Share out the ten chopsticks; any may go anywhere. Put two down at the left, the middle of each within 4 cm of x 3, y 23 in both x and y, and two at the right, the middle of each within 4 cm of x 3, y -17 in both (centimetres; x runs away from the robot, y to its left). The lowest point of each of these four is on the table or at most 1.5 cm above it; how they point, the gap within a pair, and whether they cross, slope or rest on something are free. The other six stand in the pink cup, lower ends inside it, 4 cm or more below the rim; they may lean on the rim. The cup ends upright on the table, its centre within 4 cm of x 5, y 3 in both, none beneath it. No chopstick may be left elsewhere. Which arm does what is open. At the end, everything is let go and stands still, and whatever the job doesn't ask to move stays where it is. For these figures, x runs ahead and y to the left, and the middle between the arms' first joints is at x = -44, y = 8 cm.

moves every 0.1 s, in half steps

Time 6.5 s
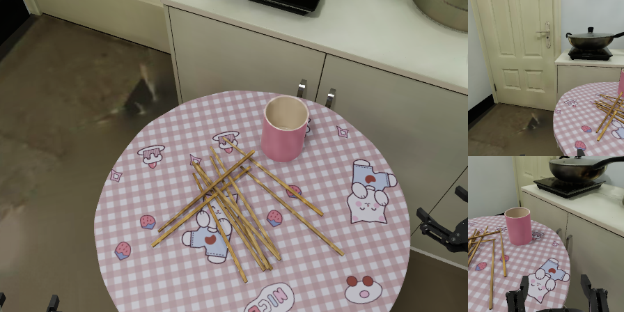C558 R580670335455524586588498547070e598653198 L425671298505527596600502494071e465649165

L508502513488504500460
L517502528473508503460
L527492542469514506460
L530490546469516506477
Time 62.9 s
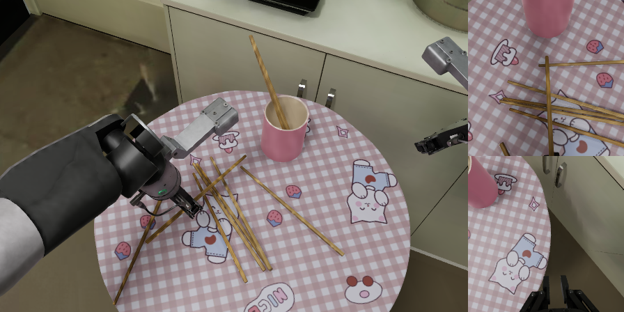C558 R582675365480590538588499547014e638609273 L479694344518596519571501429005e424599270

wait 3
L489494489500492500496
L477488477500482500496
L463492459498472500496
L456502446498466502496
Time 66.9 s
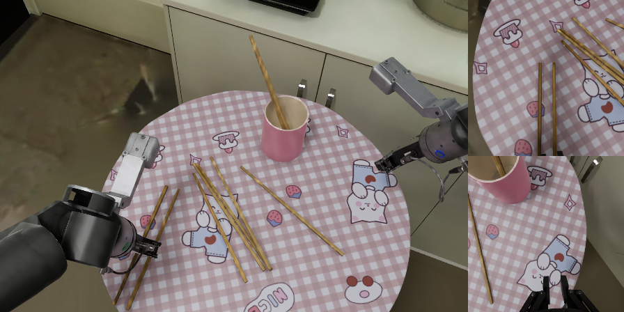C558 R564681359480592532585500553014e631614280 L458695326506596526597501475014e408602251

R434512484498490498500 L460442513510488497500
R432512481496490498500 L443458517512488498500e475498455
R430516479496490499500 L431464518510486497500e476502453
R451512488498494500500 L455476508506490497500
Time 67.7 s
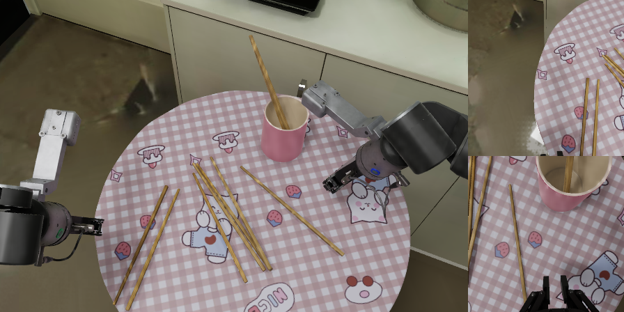C558 R541687353480594527578499562014e620616291 L437682331503592538600501491014e401599236

R449514486496492499500 L461470505506492501500
R441522485496492498500e458496531 L460464497506492501500
R432524477496490498500e453494534 L458460497508492499500
R463510489500494498500 L476474499504496499500
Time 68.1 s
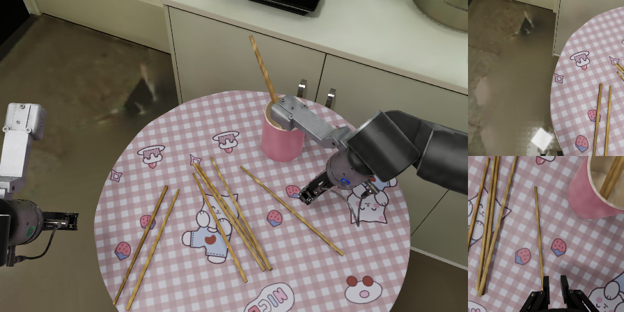C558 R531691349480595523575500566014e614616296 L430677330501591541600501496014e400597231

R476518495500494498500 L492488501
R478530495498494498500 L500494502
R477536489496494499500e478494515 L500496502
R485526492e484484514 L500496502
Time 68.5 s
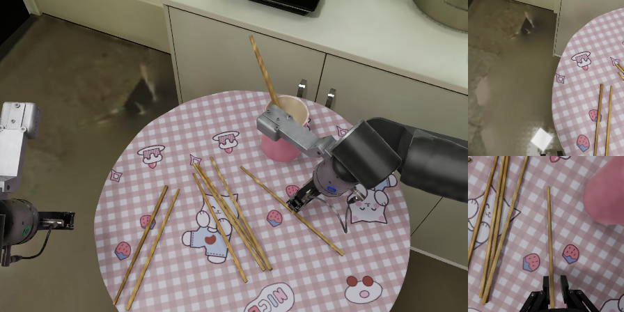C558 R527696348480596521573500568014e610616298 L429676330501591542600500497014e399597230

R494516501500498498500 L500496502
R492514501500498498500 L500496502
R492518497
R495518495498496500500
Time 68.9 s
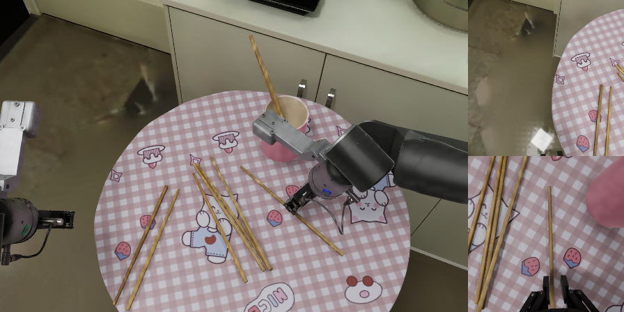C558 R527699349481596521572499569014e608615299 L429676331501591542600500496014e399597230

R497512496e493484507
R497512496e493482509
R498510502
R496512499
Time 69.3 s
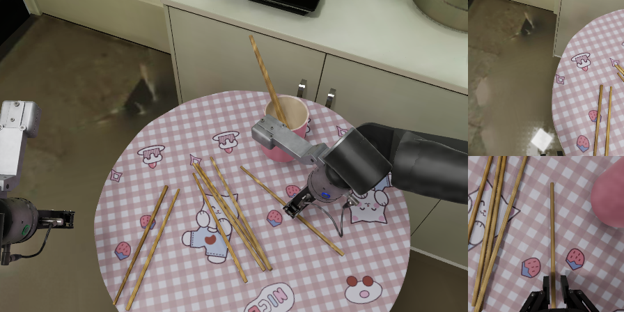C558 R527701348481596521571499570014e607614300 L429676331501591542600500496014e399597230

R496506499
R496504498
R496502498
R496502498
R496502498
R496502498
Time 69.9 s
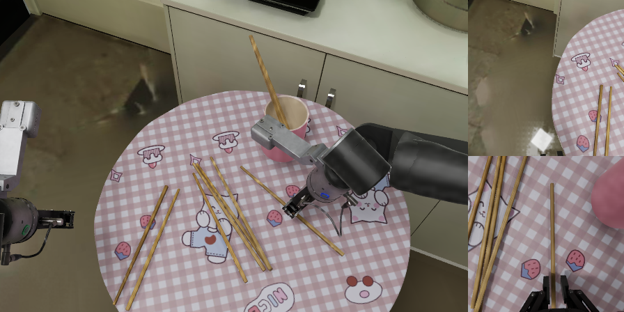C558 R526702348481596521571500570014e607614300 L429676331501591542600500496014e399597230

hold
hold
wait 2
R500506500
R500512500
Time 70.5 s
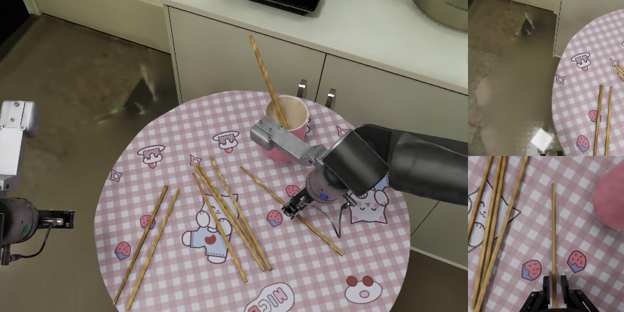C558 R526702348480596521571500570014e607614300 L429676331501591542600500496014e399597230

R502516498
R502516498
R500516498498498500500e493492505
R500510498e493488505
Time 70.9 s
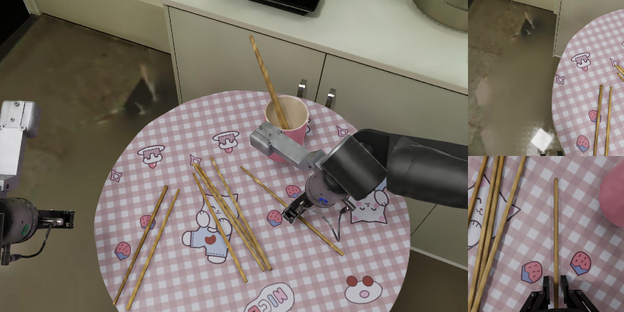C558 R526706348480596520571500571014e606615301 L429676331501591542600500496014e399597230

R501500504
hold
hold
hold
hold
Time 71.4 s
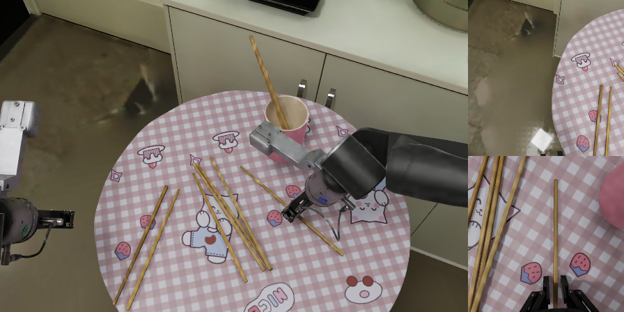C558 R526706348480596520571500571014e606614301 L429676331501591542600500496014e399597230

R502502500500500500485
R502502500500500500485
R500500500500500500494
R500502500
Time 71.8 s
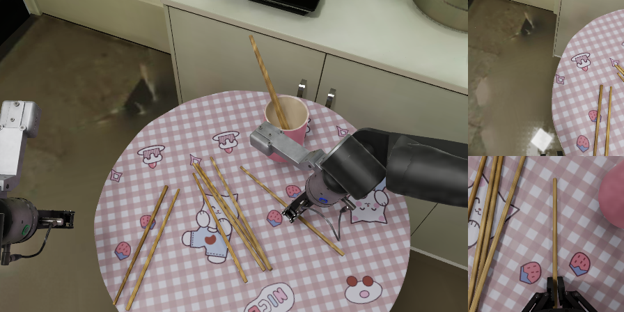C558 R526706348480596519571500571004e606613301 L429676331501591542600500496014e399597230

R500482500
R502464500500502500500
R508444499502506500496
R514436498502508500496
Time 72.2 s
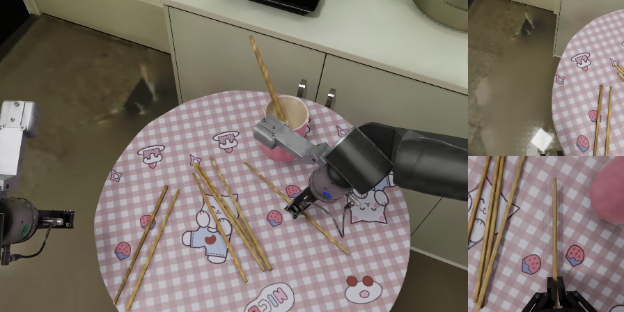C558 R527700347481596519572500569004e608612301 L429676331501591542600500496014e399597230

R508460499e516472498
R501482504e504482501
hold
hold
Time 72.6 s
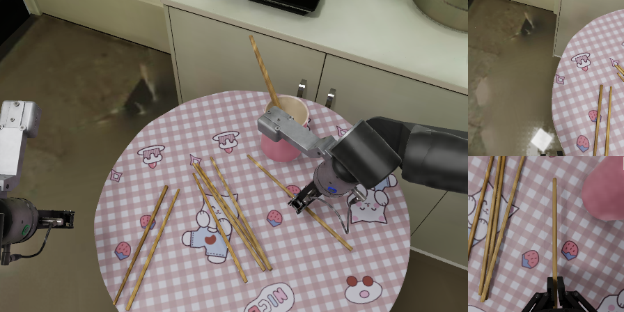C558 R528695347481596520574500568004e610608300 L429676331501591542600500496014e399597230

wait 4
R513492494500506500496
R526484489500510500496
R546492486502518500496
R563504484504524501496
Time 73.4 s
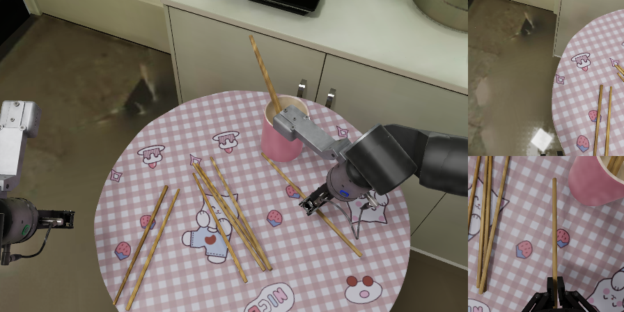C558 R535693345483596523580500560004e615607297 L429676331501591542600500496014e399597230

R561512479500520500496
R561512496496520499496
R566506516498524500496
R567504525498526498496
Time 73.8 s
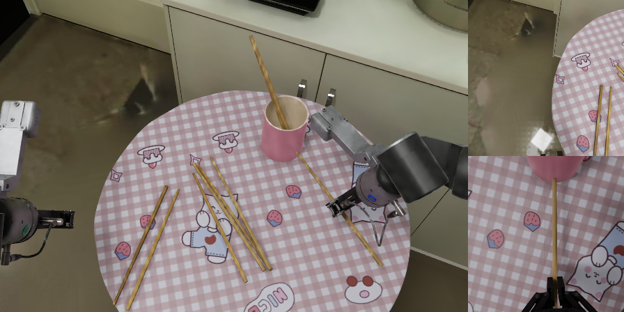C558 R547695345487596524588500547004e622607292 L429676331501591542600500496014e399597230

R564498532498528498496
R561492542500530498496
R550490539502524500496
R531510526504518501496e505516491
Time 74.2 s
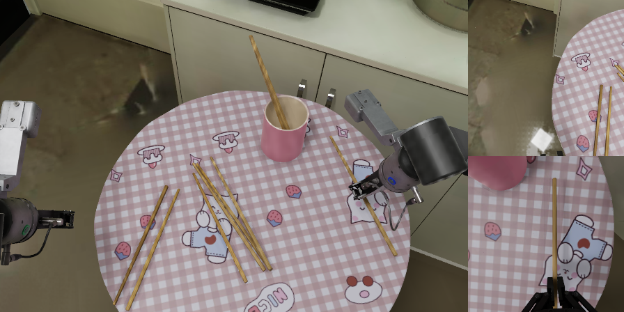C558 R558694352492596526595500531004e625606290 L429676331501591542600500496014e399597230

R520530517502514500496e501524494
R515540506500510500496
R509528505500506500496
R504522502
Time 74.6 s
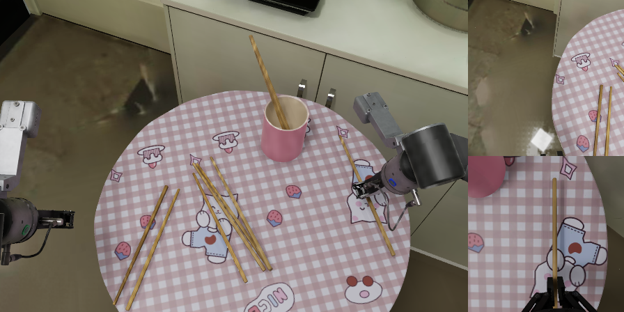C558 R561700354493596527597500525004e625609289 L429676331501591542600500496014e399597230

R502522502500502500496
R500522500
R500518500
R500514500
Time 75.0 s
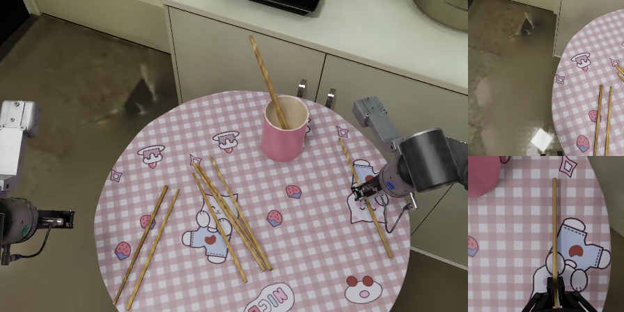C558 R561703354493596527597500524004e624610290 L429676331501591542600500496014e399597230

R500514498500502500496
R500516498
R500516498
R500510500
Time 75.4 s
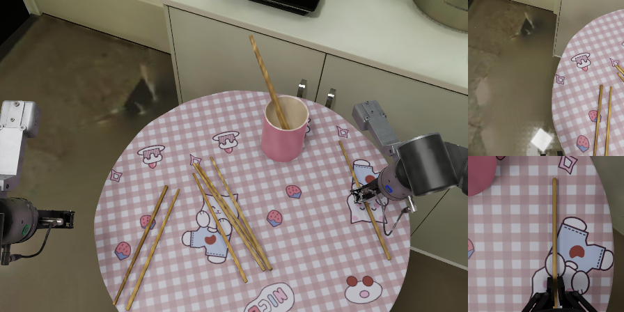C558 R561705354494596527597500523004e624611290 L429676331501591542600500496014e399597230

R498506500
hold
hold
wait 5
R500500500500500500514
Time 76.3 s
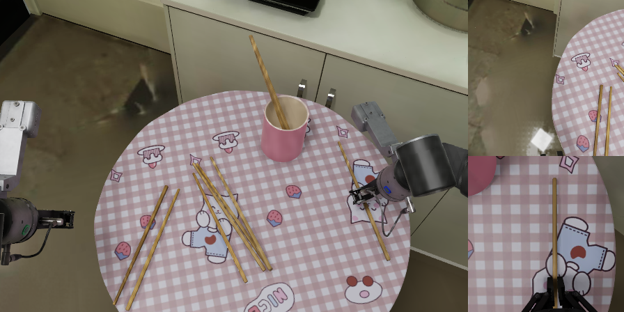C558 R561706354494596527597500523005e624611290 L429676331501591542600500496014e399597230

R500498500500500500511
R500482500500500500508
R500468500
R480438499504496501500
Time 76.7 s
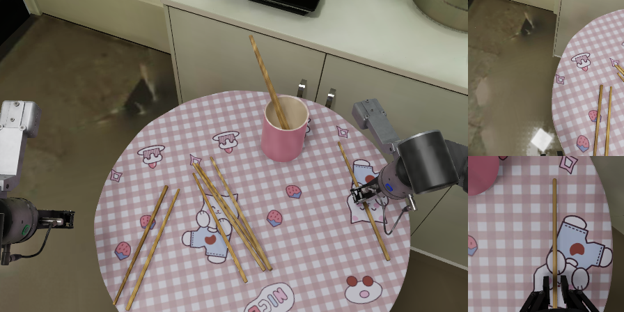C558 R561702353494596527597499523014e624610290 L429676331501591542600500496014e399597230

R458420497506494501500
R437440492506492503500
R427468491506492503500
R423486484504494502500e469524520
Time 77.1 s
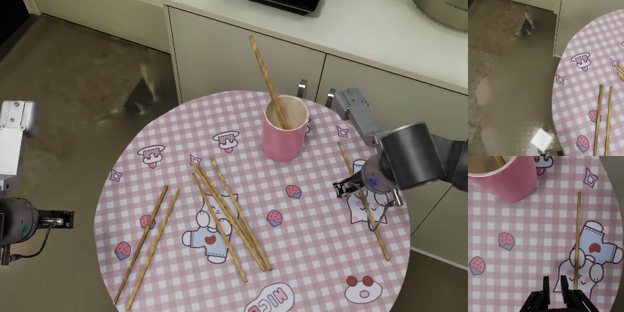C558 R549692351492595530596499527014e621609292 L429676331501591542600500496014e399597230

R451490490e480522512
R449498486502496502500
R439498486502496500500
R422496482502492502500
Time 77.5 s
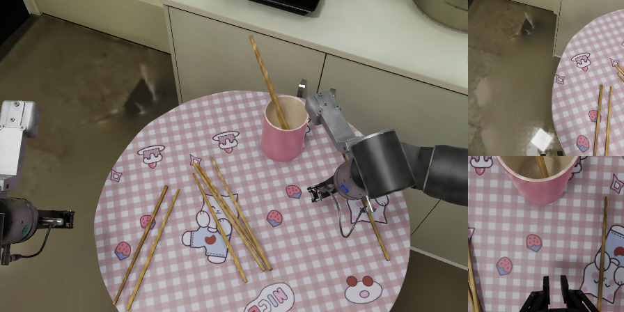C558 R540692349491595531596499529014e616612295 L429676331501591542600500496014e399597230

R451498488
R455498490502496500500
R443498489504496501500
R424498482504494501500
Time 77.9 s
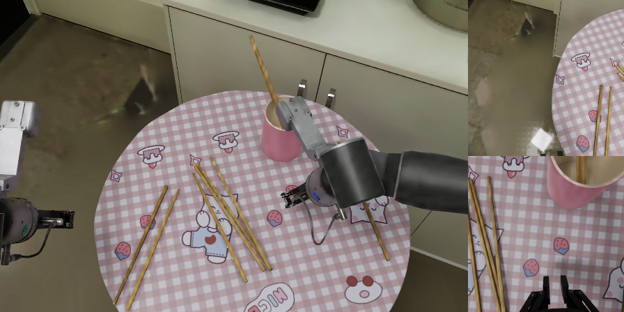C558 R526691347489594533594500533014e608615299 L429676331501591542600500496014e399597230

R453500488
R453498488502496502500
R443498487502496500500
R428498483502494500500
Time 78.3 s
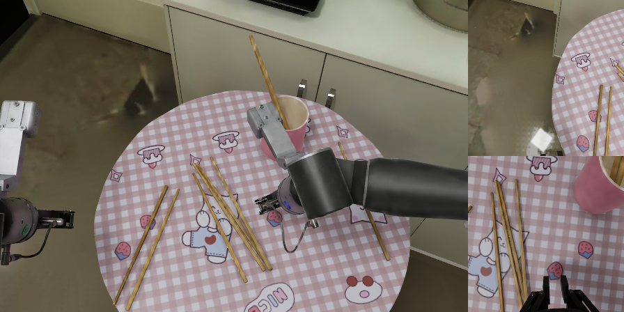C558 R515691344487593534594500535014e600616302 L429676331501591542600500496014e399597230

R451498488
R455500490502496500500
R443502489504496501500
R428502483504494502500
